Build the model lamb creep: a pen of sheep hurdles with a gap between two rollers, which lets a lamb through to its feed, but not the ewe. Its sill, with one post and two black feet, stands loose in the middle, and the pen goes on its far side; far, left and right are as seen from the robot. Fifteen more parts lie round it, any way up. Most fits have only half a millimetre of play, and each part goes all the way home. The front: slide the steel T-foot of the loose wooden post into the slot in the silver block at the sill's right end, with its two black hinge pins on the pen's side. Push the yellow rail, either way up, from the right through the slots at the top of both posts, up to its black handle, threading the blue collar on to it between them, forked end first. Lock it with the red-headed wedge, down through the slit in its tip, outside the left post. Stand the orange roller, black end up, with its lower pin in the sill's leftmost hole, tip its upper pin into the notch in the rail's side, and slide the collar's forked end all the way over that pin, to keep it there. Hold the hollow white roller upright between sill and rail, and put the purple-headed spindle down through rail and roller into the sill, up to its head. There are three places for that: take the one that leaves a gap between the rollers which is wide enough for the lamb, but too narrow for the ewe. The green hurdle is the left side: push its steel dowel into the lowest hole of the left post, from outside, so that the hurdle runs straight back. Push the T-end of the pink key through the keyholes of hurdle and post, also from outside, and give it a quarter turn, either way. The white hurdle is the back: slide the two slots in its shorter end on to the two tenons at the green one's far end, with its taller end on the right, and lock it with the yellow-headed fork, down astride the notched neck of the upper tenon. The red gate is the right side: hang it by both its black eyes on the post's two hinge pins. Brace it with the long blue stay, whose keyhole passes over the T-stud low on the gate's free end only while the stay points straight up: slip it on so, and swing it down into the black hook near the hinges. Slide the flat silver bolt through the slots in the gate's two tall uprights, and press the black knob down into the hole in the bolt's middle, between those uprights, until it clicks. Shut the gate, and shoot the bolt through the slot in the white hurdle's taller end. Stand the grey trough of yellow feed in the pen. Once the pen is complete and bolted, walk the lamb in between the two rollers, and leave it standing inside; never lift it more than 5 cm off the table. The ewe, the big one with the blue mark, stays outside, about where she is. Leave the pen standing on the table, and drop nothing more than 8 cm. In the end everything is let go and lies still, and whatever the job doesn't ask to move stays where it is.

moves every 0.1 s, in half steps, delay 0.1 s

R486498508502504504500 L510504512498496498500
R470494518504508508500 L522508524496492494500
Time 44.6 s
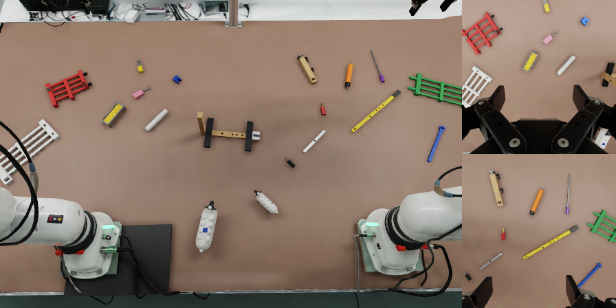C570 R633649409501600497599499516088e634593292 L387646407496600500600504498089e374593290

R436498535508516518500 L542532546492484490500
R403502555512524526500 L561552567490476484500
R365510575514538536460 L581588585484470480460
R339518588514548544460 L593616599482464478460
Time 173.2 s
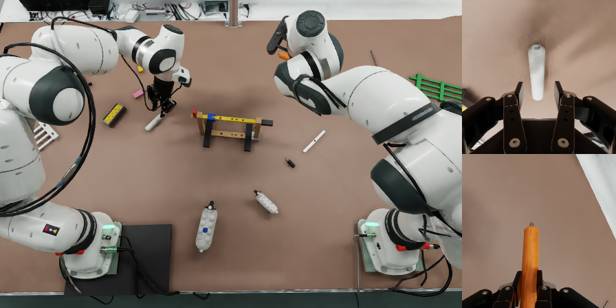C570 R553709418513589543544456578021e584610286 L420752387468587462576500435044e394621329

R401450393495424440490
R403448391497426440490
R407446389501428438490
R409442391505428434490
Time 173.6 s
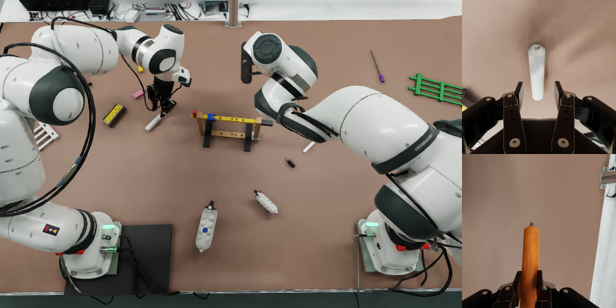C570 R533704403520585549494451587021e583609277 L420752387468587462576500435044e394621329

R411440391511430432490
R411438395515432430490e503502436
R407440393523434430490e497510432
R403444393527434430490
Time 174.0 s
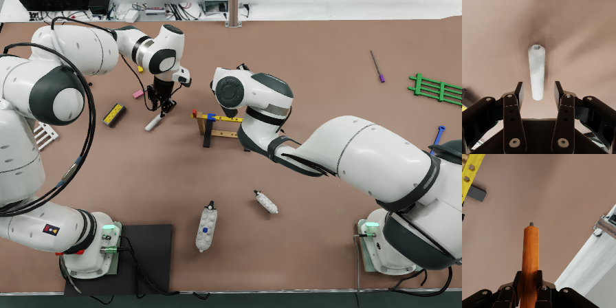C570 R515698385524575562445458572021e582610267 L420752387468587462576500435044e394621329

R397460387535436430490
R393474383541438430490
R399522383545444434490
R403562387547448438490
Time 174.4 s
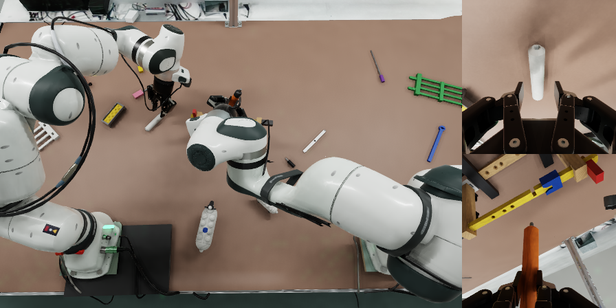C570 R496695365519559578412474541021e580614256 L420752387468587462576500435044e394621329

R433598423542460450490e441604425
R456614458536470460490e440604447
R480596494528482476490
R490572516520490488490
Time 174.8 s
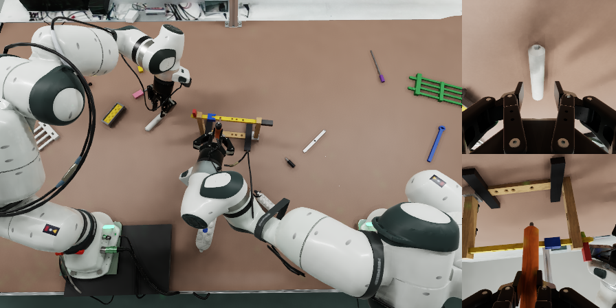C570 R485715348513542590401495516021e572628245 L420752387468587462576500435044e394621329

R494546530516494496490
R494532534512494500490
R496526538510496502490
R500524542510496504490
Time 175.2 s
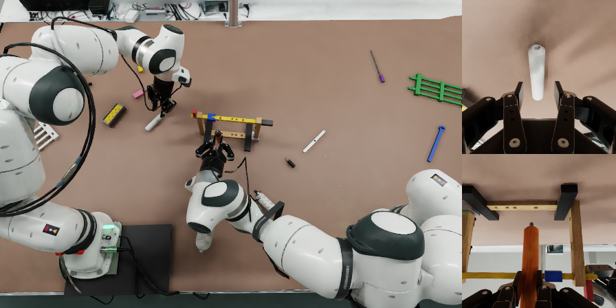C570 R485728350512537592401502512021e567638243 L420752387468587462576500435044e394621329

R500518544510498504490
R500512546510498506490
R498502542510498506490e488510520
R496494538508498508490e492504518
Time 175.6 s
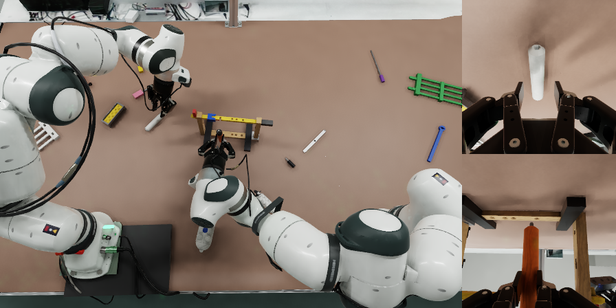C570 R486736355511537592401504511021e564643245 L420752387468587462576500435044e394621329

R496486532508500508490
R496480528508500508490
R498478524508500508490
R498480522508500508490
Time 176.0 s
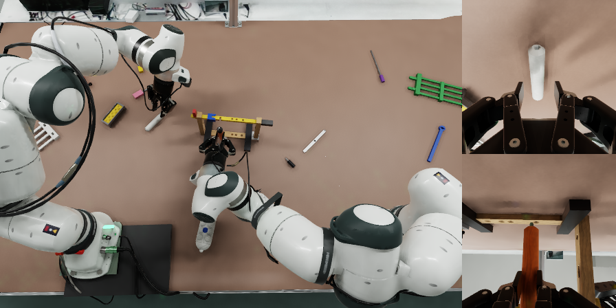C570 R486738358511537592401504511021e562644248 L420752387468587462576500435044e394621329

R498482522508500506490
R498482524508500506490
R496480522508498506490
R496476518508498508490
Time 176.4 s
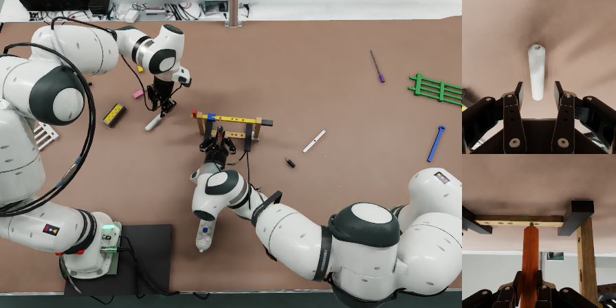C570 R487740360512537592401504511021e562645248 L420752387468587462576500435044e394621329

R496474514510498508490
R496472512510500508490
R496470512510500508490
R496470510510500506490
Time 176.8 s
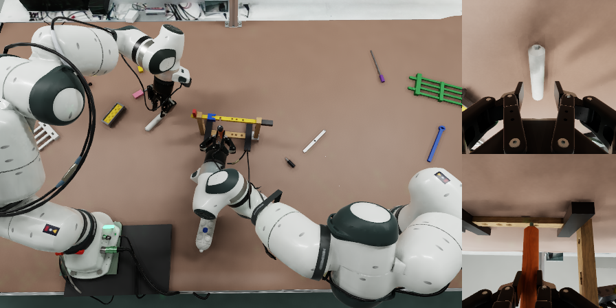C570 R486740360511537592401503511021e561646249 L420752387468587462576500435044e394621329

R498472510508500506490
R502476508506500504490
R504482504
R504490498
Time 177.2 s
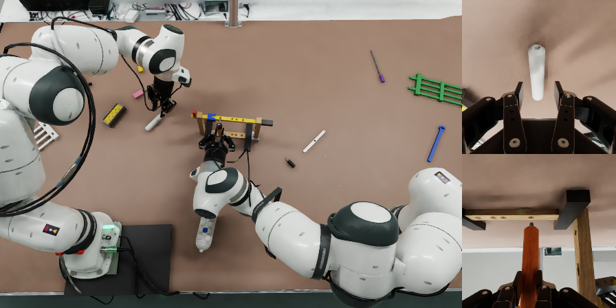C570 R485737362510534594401500510021e561646249 L420752387468587462576500435044e394621329

R504494494
R504498492
R506498494
R508498496
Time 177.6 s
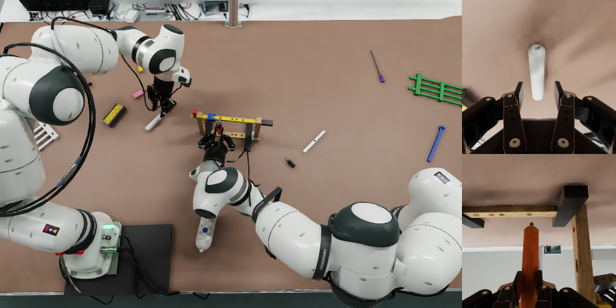C570 R485737362509534594400500510021e562645249 L420752387468587462576500435044e394621329

R510498498
R510500500
R508500500
R506500498
